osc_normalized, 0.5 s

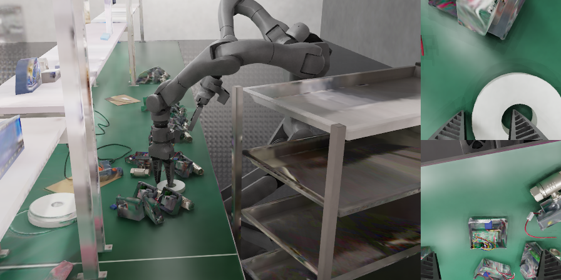R 415 -156 181, 42 -6 -90, 15 99 0, 119. L 545 100 23, -1 0 -100, -77 64 1, 52. Camera 528 1787 815, -9 -93 -34, -99 10 0

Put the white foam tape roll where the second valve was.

[0.000, 0.000, 0.000, 0.000, 0.000, 0.000, -1.00, -0.142, 0.078, 0.475, -0.008, -0.004, -0.003, -0.59]
